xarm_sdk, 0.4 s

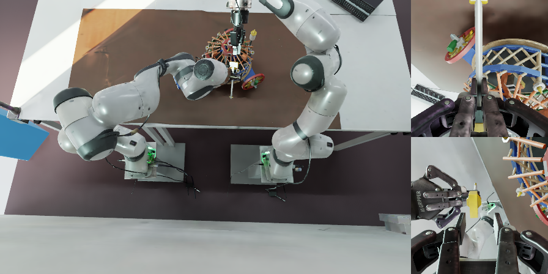R 404 -113 308, -72 0 -69, 63 -43 -65, 39. L 316 -102 238, 42 -39 -82, 29 91 -29, 8. Camera -219 11 1142, 25 1 -97, 3 -100 0
right.set_servo_cartesian([404.3, -112.9, 308.1, -136.8, 18.3, 71.9])
right.set_gripper_position(375)
left.set_servo_cartesian([316.4, -102.2, 237.6, -160.6, 29.7, 172.5])
left.set_gripper_position(74)

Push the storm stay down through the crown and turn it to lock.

right.set_servo_cartesian([394.6, -105.6, 305.5, -135.6, 17.0, 72.8])
right.set_gripper_position(371)
left.set_servo_cartesian([316.5, -102.3, 237.7, -160.5, 29.6, 172.5])
left.set_gripper_position(0)
